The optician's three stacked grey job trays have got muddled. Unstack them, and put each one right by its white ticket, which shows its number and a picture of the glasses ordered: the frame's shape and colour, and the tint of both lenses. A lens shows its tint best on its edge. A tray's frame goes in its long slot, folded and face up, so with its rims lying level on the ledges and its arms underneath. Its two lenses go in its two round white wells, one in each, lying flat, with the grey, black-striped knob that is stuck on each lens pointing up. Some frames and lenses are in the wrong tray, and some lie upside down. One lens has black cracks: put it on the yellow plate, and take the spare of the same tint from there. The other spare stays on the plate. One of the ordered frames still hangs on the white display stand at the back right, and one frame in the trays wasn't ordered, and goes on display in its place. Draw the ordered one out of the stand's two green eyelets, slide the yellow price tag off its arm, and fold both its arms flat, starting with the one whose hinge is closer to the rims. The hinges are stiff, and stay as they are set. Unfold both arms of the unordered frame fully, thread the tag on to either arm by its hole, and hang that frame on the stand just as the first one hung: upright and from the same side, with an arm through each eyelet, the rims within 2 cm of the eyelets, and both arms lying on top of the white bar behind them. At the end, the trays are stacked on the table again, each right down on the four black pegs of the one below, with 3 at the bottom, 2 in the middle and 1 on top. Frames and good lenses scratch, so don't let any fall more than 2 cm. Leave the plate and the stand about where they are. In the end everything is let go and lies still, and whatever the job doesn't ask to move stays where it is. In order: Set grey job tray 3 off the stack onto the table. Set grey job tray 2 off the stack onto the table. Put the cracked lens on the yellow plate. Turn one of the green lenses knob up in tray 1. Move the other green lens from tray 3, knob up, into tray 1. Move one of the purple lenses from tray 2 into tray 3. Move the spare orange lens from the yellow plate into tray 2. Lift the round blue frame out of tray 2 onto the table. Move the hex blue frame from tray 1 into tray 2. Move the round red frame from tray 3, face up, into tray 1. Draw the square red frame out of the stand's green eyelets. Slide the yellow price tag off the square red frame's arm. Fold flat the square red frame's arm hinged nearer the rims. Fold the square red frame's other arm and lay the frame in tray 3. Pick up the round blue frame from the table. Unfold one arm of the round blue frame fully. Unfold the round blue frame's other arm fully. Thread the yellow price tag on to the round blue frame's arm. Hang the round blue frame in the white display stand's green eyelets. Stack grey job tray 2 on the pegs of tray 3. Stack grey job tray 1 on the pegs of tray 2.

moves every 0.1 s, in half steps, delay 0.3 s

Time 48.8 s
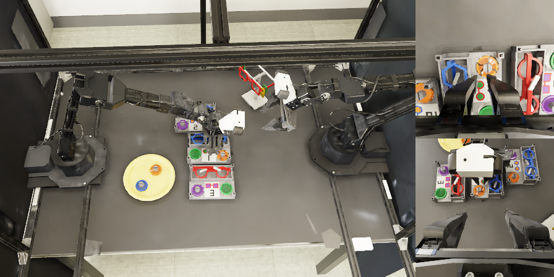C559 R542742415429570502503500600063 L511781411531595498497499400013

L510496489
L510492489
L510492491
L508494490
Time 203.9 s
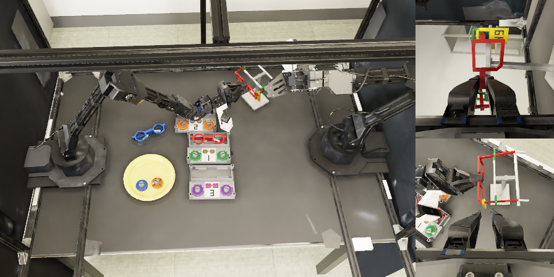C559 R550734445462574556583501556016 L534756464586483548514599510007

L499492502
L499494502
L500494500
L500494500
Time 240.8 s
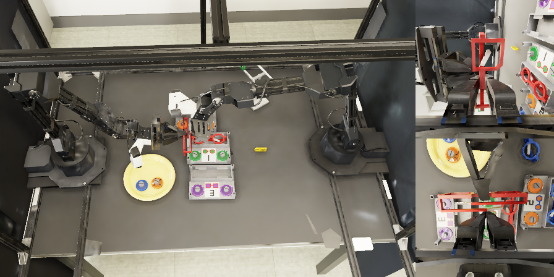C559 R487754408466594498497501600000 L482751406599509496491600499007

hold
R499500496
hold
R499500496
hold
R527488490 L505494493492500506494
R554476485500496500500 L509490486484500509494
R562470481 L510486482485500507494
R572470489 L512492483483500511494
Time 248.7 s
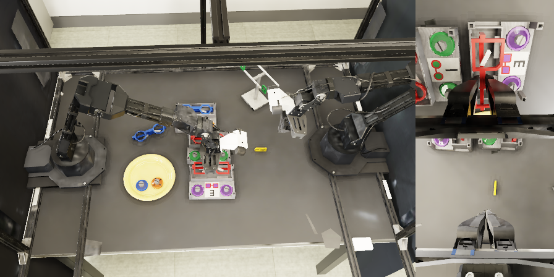C559 R556751410465594498494500600000 L502779392509599493502493400007

L489542502
L489542502
L489542500
L489540500
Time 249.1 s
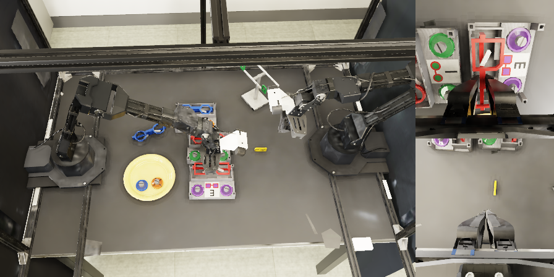C559 R556751410465594498494500600000 L503781392510599493502493400007

L489540502
L487536502498498506494
L487534502
L495524502499498502494
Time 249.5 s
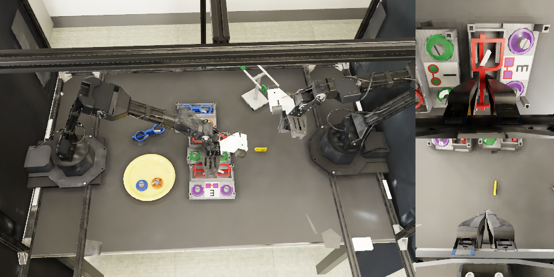C559 R556751410465594498494500600000 L503784392510599493502493400007

L499518502
L497518503
L497518503
L497516501
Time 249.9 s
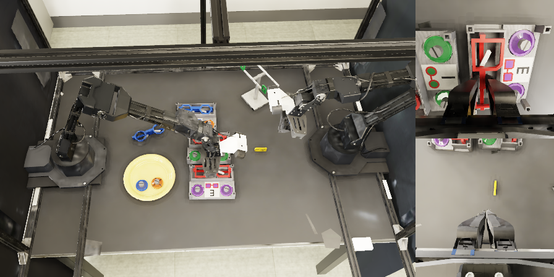C559 R556751410465594498494500600000 L503785392511599493502493400007

L495518502
L497518503
L497518503
L495514502
L498506499
hold
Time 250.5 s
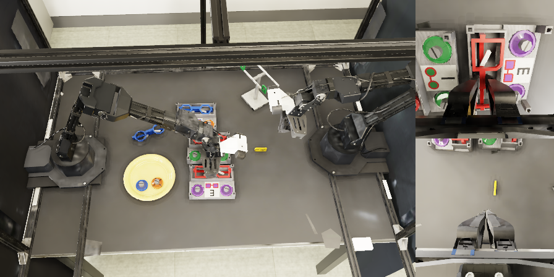C559 R556751410465594498494500600000 L503786392510599493502493400007

L497504501
hold
hold
hold
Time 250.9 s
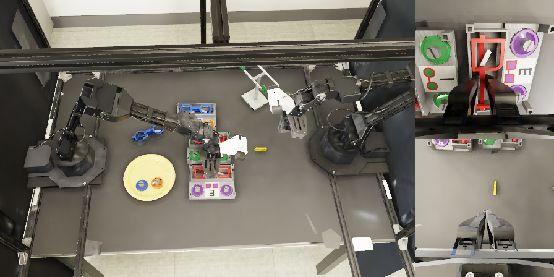C559 R556751410465594498494500600000 L503787392509599493502493400007

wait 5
L500500500500500500514
L500500500500500500510
L500500500500500500507
hold
hold
hold
L506476500501500496500
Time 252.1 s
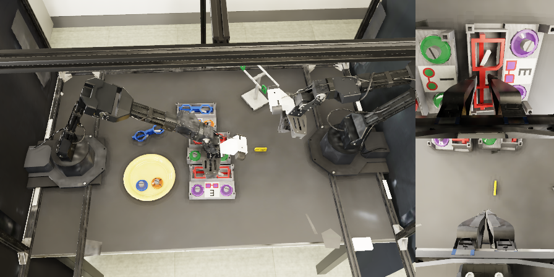C559 R556751410465594498494500600000 L503787392509599493502493400016

L511450500500502494500
L493438514500498494500
L473428529501496496500
L453440543501494496500
L439456553503492497500
L436466550503492497500
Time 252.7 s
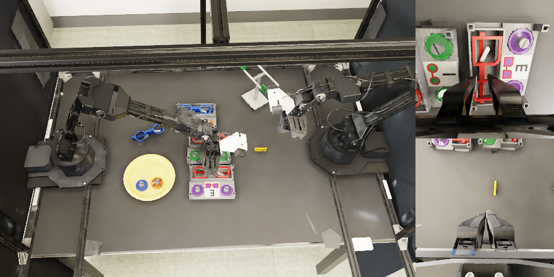C559 R556751410465594498494500600000 L502782392510599493503492400016

L436472550504492495500
L434478551504492495500
L434482549503492497500
L430488550505492498500
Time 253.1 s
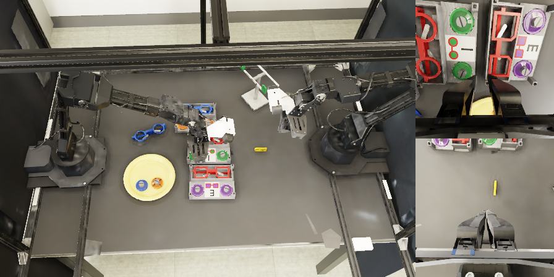C559 R556751410465594498494500600000 L492775400512599494509493401016

L430492550503490497500
L430496550503490497500
L430500550505488498500
L430504550505488498500
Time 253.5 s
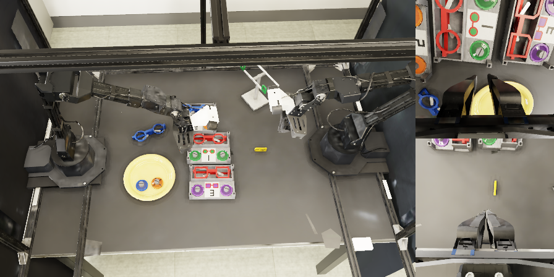C559 R556751410465594498494500600000 L480772408514599497515495401016

L432506550504488499500
L432510550503484499500
L429514552503482499500
L429516552504482501500
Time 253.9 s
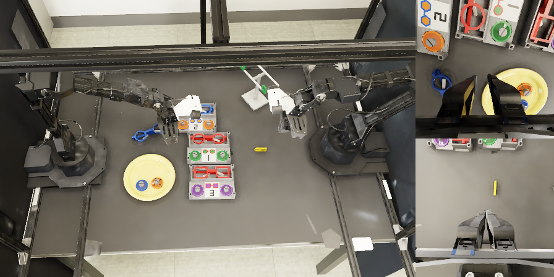C559 R556751410465594498494500600000 L469771417516599500523496403016

L433522547504484501500
L444524540504486501500
L453524532501488503500
L459522526501490503500
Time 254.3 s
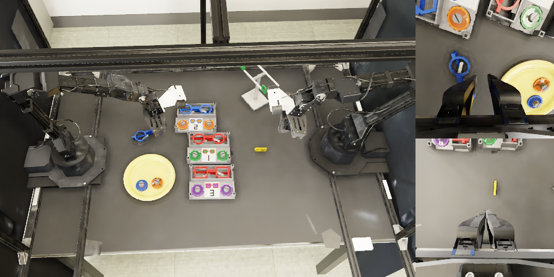C559 R556751410465594498494500600000 L457772425517598504534498406016

L471518517501494503500
L479520512
L483524507501498504500
L485526505
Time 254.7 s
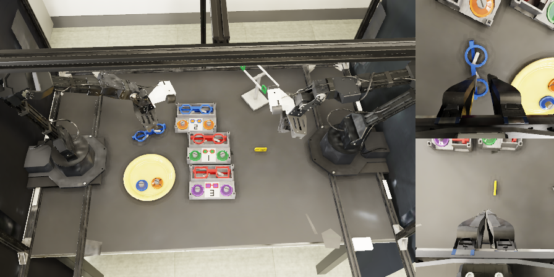C559 R556751410465594498494500600000 L449775431517598506542499409016

L487526506
L488526504499498504500
L486528504
L488526504
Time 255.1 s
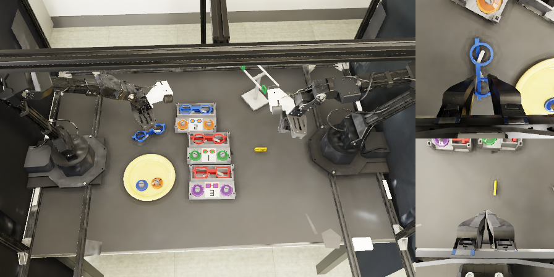C559 R556751410465594498494500600000 L448777432517598507543499410016

L489520502
L491514501
L492512499
L494512498
